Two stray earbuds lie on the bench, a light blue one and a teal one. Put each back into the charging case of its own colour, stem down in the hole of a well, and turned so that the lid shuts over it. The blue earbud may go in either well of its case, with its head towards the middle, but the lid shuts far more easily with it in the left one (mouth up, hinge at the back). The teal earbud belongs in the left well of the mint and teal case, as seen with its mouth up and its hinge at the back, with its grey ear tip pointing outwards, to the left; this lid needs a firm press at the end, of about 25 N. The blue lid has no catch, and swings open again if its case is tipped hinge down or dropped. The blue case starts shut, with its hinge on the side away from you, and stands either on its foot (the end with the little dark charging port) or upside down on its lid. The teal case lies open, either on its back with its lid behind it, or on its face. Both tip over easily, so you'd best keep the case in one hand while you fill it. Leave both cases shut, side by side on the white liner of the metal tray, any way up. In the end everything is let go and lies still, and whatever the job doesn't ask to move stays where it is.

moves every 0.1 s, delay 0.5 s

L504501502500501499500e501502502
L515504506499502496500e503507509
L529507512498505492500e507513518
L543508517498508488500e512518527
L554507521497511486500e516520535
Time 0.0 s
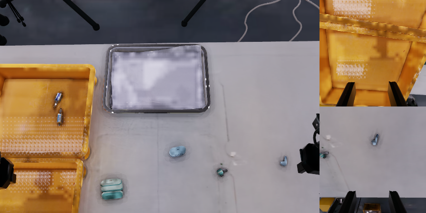C568 R596678281490599487599509490048e611623226 L408674274503600499599497513048e384610216

L563504524497514486500e520518544
L567499524497517488500e524514548
L567495522498518489500e527509550
L562491519498518491500e527503548
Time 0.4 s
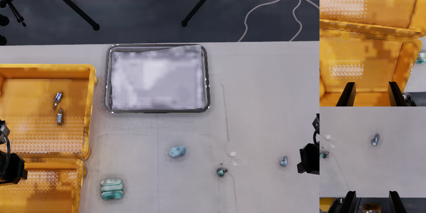C568 R596678281490599487599509490048e611623226 L422677280516599496599484505048e388614224

L555489515499518494500e527498544
L545489511499516496500e525495537
L532491507499512498500e519494527
L518495504500507499500e511496516
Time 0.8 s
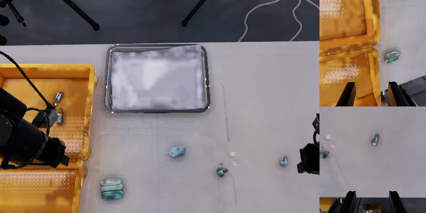C568 R596678281490599487599509490048e611623226 L446677288529595487594469485048e395619240

L507498502e504498506
hold
hold
hold
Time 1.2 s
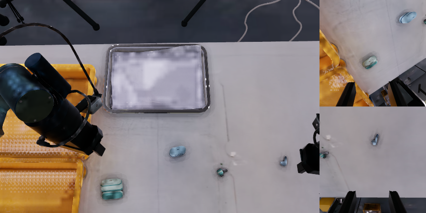C568 R596678281490599487599509490048e611623226 L465672294532592479586462465048e404619255

hold
L506503500500501500500e505502503
L520512501500505500500e517506510
L539523502501512500500e533509518
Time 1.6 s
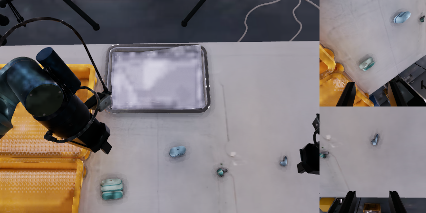C568 R596678281490599487599509490048e611623226 L466672294532592479585462464048e407618258

L555530501502518501500e549510524
L565534498504523503500e562507527
L567535496507528506500e571501525
L562533497511532510500e576494520
L554527501515532512500e575489513
L544518506518531513500e569485505
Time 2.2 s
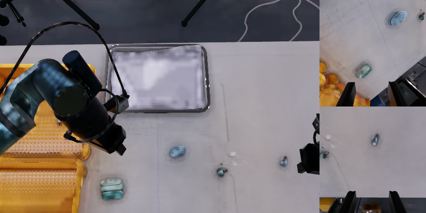C568 R596678281490599487599509490048e611623226 L480681295528593475578463450048e419620264

L533510512518528512500e558484499
L523504514515522510500e544487496
L512500510510513507500e526492496
L504500505504505503500e510496499
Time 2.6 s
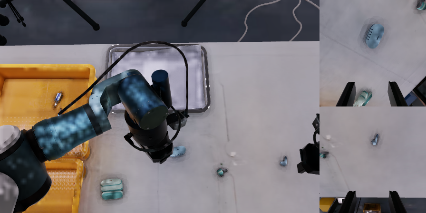C568 R596678281490599487599509490048e611623226 L506694295506598482552482416048e447619272

L500500502
hold
hold
hold
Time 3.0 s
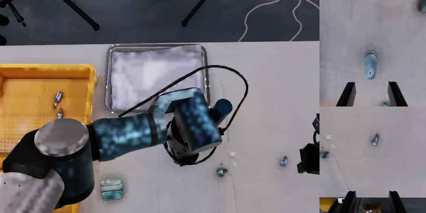C568 R596678281490599487599509490048e611623226 L516697300489599504523506403048e466615273

L503502498501500499495
L506505495501499498495
L503508496
L500509498
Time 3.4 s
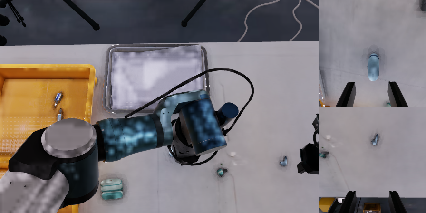C568 R596678281490599487599509490048e611623226 L517697300489599505522507403047e468614273

L499510500
L499509500
L499508500
L499507500
L499507500
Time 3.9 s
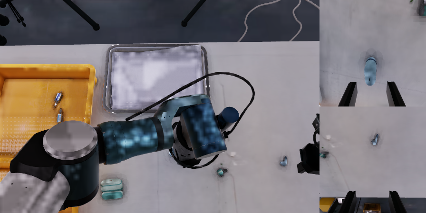C568 R596678281490599487599509490048e611623226 L518700300490599505523507403044e468616272

L499506500
L499505500
L500505500e503497501
L500505500e503497501
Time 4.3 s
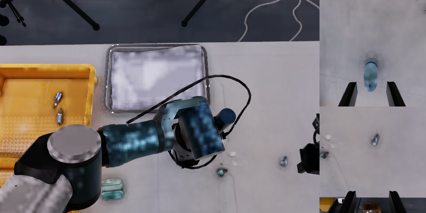C568 R596678281490599487599509490048e611623226 L518702300490599505523507403044e469616271

L499503501
L499503500
L500503500
L500503499
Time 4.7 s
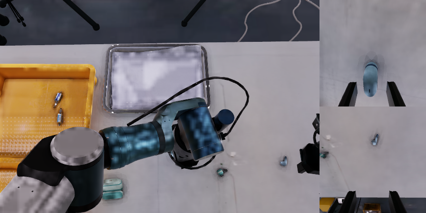C568 R596678281490599487599509490048e611623226 L517705300490599505523507403044e470617270

L500503499
L499504500
L499504500
L500503499
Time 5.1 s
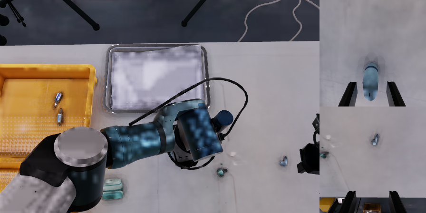C568 R596678281490599487599509490048e611623226 L517706300490599505523508403044e471616270

L500503499
L500503500
L499503500
L500503500
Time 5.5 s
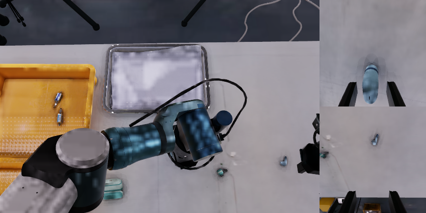C568 R596678281490599487599509490048e611623226 L517707300490599505523507403044e471617270

L500503500
hold
hold
hold
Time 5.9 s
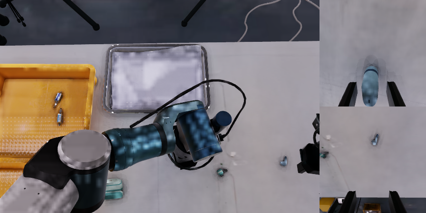C568 R596678281490599487599509490048e611623226 L517708300490599505523507403044e472617269

hold
hold
L500500500500500500460
L500500500500500500460
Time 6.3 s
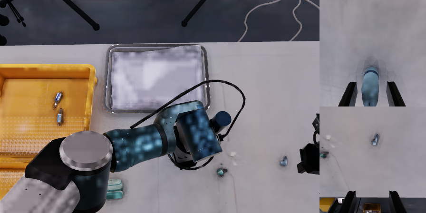C568 R596678281490599487599509490048e611623226 L517708300490599505523507403044e472617269

L500500500500500500470
L500500500500500500478
L500500500500500500478
L500500500500500500478
L500494500
L500488500
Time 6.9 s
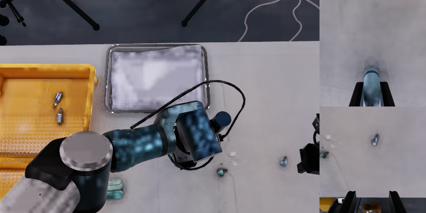C568 R596678281490599487599509490048e611623226 L517708300490599505523507403023e472617269

L499485501
L500485501
L500488501
L500494501
hold
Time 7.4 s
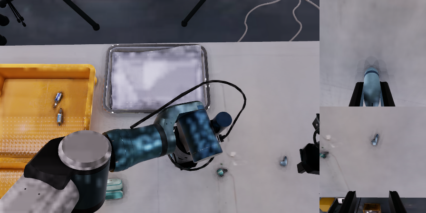C568 R596678281490599487599509490048e611623226 L517706300490599505523507403023e471617270

hold
hold
hold
hold
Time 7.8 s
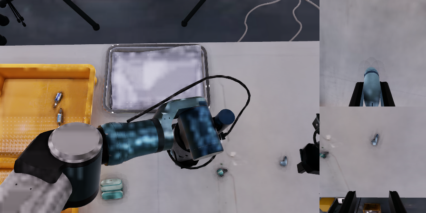C568 R596678281490599487599509490048e611623226 L517702300490599505523507403023e469615272

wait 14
L502501498498500496490e493501502
L506501495493497486490e475503507
L509497493489494474490e453505511
L508487496489491468490e438504509
L505475500491490467490e436502504
L502469503494490472490e444499500
L498477503497493483490e464499498
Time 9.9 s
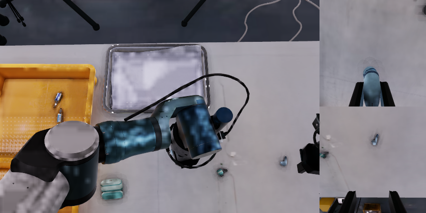C568 R596678281490599487599509490048e611623226 L519702298505600499526497404023e459616274

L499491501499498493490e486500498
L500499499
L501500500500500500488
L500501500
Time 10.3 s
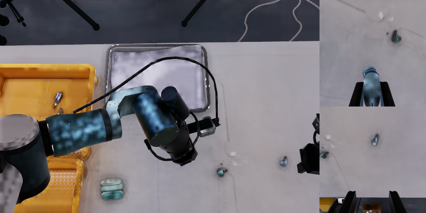C568 R596678281490599487599509490048e611623226 L522693299544589492533476409023e443616275

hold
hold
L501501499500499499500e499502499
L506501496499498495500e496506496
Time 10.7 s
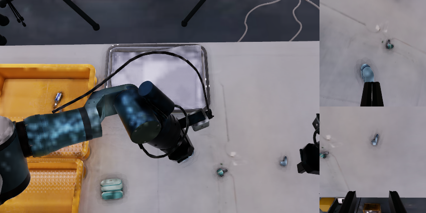C568 R596678281490599487599509490048e611623226 L521690299550586493533473410000e436616275

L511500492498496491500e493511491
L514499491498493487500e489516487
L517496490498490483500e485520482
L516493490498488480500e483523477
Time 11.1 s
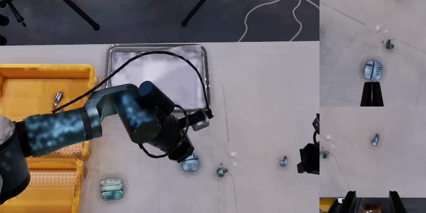C568 R596678281490599487599509490048e611623226 L522691299551586493533473410000e435617274

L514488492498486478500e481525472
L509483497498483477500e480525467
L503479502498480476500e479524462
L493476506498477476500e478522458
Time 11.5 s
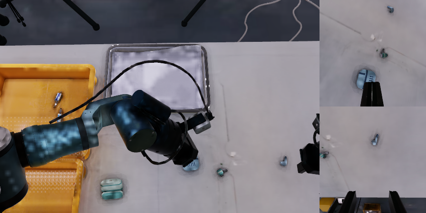C568 R596678281490599487599509490048e611623226 L529689295569573498536463414000e431624267

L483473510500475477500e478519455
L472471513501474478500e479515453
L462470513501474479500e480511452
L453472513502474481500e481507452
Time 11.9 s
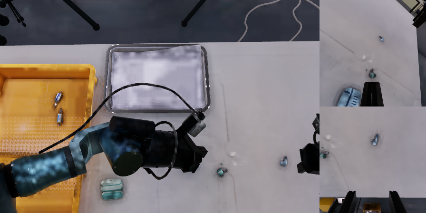C568 R596678281490599487599509490048e611623226 L533683295586549515541451423000e424632256

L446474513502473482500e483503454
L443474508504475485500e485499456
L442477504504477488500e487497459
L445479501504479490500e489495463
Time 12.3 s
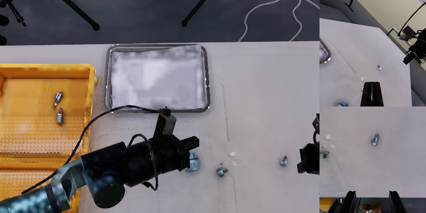C568 R596678281490599487599509490048e611623226 L520668301584515553549436441000e416639234

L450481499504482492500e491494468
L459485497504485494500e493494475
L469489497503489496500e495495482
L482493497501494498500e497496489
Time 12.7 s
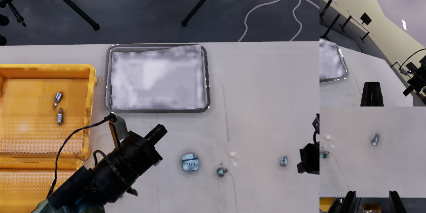C568 R596678281490599487599509490048e611623226 L496658304561496579553428455000e410639217

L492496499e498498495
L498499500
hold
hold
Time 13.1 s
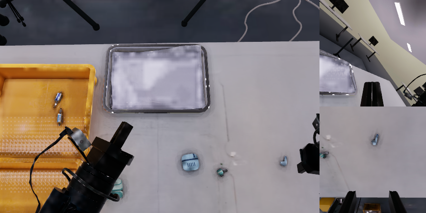C568 R596678281490599487599509490048e611623226 L481653302544488589556426462000e408638208

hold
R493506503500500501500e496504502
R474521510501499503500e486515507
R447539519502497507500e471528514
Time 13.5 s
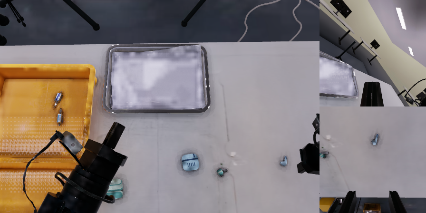C568 R596678282490599487599509490048e609625228 L480652302543488589556426463000e408637206

R420549525503495509500e457535521
R399547527505491509500e447534525
R387538525506487508500e442529527
R389526521507486507500e443521525
R407514515507487505500e452513520
R441506507505492503500e470506512
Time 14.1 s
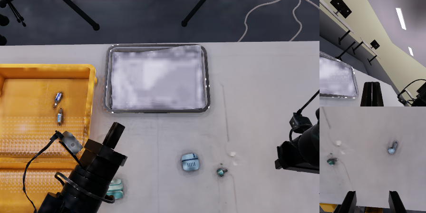C568 R571694289482598490598518495048e596633233 L480652302543487590556426463000e408637206

R476501502502497501500e488502505
R496501500
hold
hold
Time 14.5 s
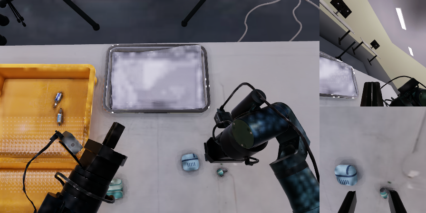C568 R534704296475597495596525513048e580641240 L480652302543487590556426463000e408637206

hold
R498503500 L500500500500500500540
R496506500 L500500500500500500540
R495506500499500501500 L500500500500500500537
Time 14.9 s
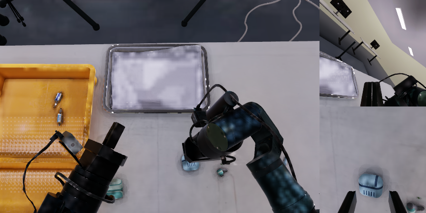C568 R528704296474597496595526516048e574642242 L480652302543487590556426463000e408637206

R496505500 L500500500500500500518
R497505500 L500500500500500500506
R498505500e504498503
R498505500e504497503
R500505500
R499504500
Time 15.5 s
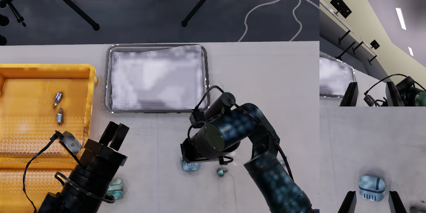C568 R526707296474596495595527516048e573642243 L480652302543487590556426463047e408637206

R499503500
R499503500
R499503500
R499503500
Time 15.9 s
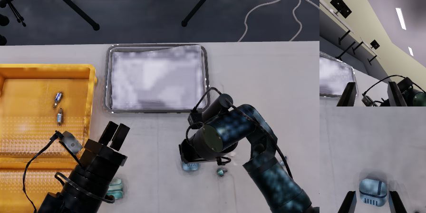C568 R526709296474596495595527516048e574642243 L480652302543487590556426463047e408637206

R499502500
R499502500
R499503500
R499503500e504498503
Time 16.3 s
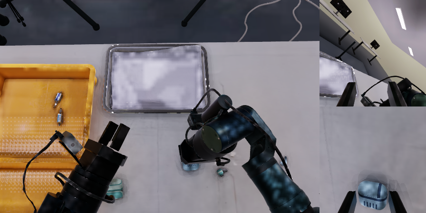C568 R526710296474596495595527515048e573642243 L480652302543487590556426463047e408637206

R499502500e504498503
R501502501
R500503500
R499503500
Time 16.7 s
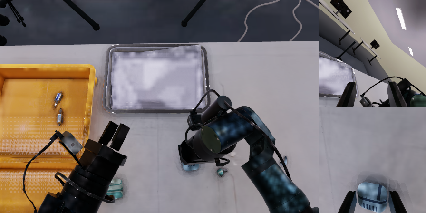C568 R525711296474596495595527515048e573642243 L480652302543487590556426463047e408637206

R499502500
R499502500
hold
hold
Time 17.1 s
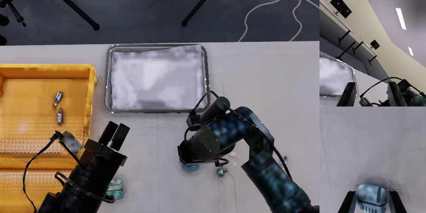C568 R525712296474596495595527516048e574642244 L480652302543487590556426463047e408637206

hold
hold
R500502500
R499502500
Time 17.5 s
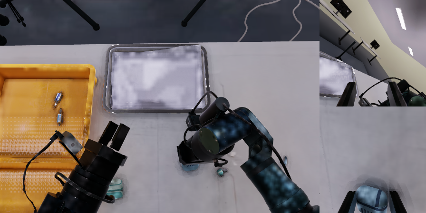C568 R525712296473596495595527516048e573642244 L480652302543487590556426463047e408637206

R499502499
hold
hold
hold
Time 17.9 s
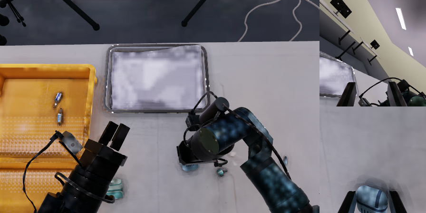C568 R524713296474596495595527516048e573642244 L480652302543487590556426463047e408637206

hold
R499500500500501500460
R500500500500501500460
R502500500500500499460
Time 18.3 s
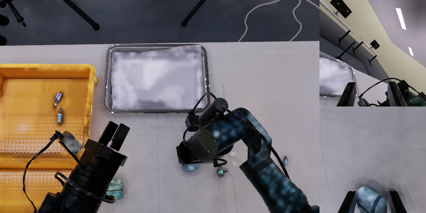C568 R524713296474596495595527516048e573642244 L480652302543487590556426463047e408637206

R501500500500500500460
R501500500500500500460
hold
hold
hold
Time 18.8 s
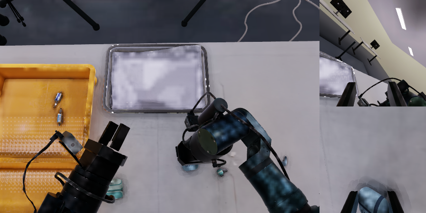C568 R524713296474596495595527515042e573642244 L480652302543487590556426463047e408637206

hold
R501494500
R501488500
R499485501500500500460
R497486502500500501461
R497491502501500501461
R497496502
R498498501
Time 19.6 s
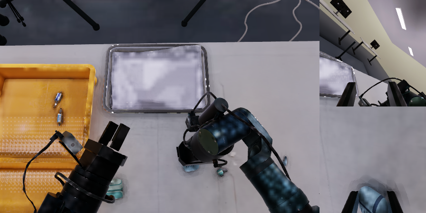C568 R525710295475597494595526516040e574642244 L480652302543487590556426463047e408637206

R498498501
R497498502
R497498501
R498499501
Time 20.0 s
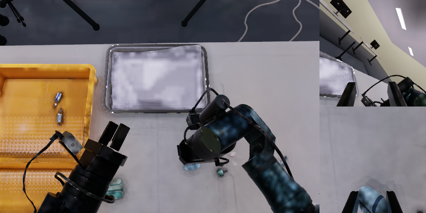C568 R525708295474596495595526516040e574642244 L480652302543487590556426463047e408637206

R498499501
hold
hold
hold
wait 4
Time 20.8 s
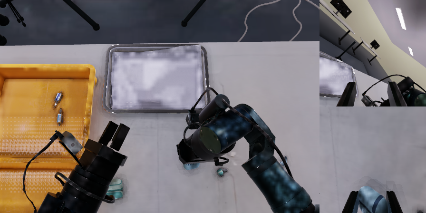C568 R524707296474596495595526516040e574642244 L480652302543487590556426463047e408637206

hold
hold
hold
hold
R500500500500500500505
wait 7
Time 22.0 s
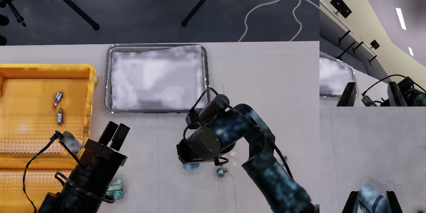C568 R524707296474596495595527516040e574641244 L480652302543487590556426463047e408637206

hold
R500500501499501500500e500500501
R499498504499504500500e499499504
R497495508498508500500e498498507
R495492512497511500500e496496511
R494489516496514500500e494494515
R492486519495517501500e493493517
R491484521495519501500e492491519
R489482523494520501500e492490521
R488480524494522501505e490488522
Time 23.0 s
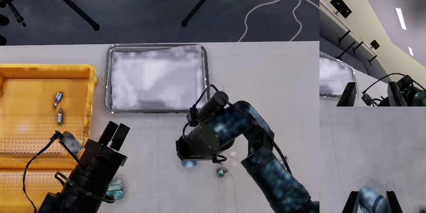C568 R522705299473596495596527501040e573640248 L480652302543487590556426463047e408637206

R487477525493523501505e490487522
R487475523492523501500e489485522
R500500500500500500505
R500500500500500500500
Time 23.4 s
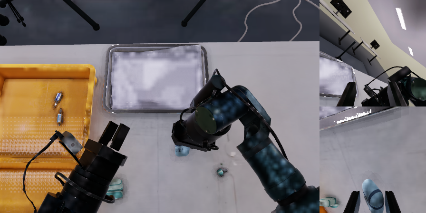C568 R519700307471596495593527475035e570637254 L480652302543487590556426463047e408637206

R501499500496507499505
R497493506
R501501500500500500505
hold
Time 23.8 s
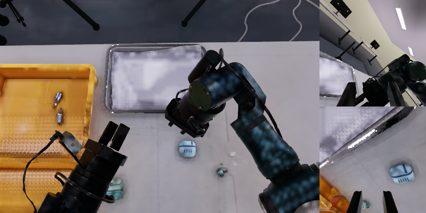C568 R514692314468595496585527455029e566633261 L480652302543487590556426463047e408637206

R501501500500500500505
hold
R501500500500500500505
hold
